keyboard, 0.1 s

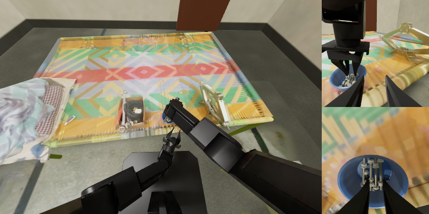R 82 653 287, -7 100 4, 92 8 -37, 21. L 109 598 175, 42 0 91, 91 -1 -42, 35. Base. Camera 699, 2 87 49, 100 -3 0

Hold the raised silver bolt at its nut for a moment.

R> d1 s9 k3 e1
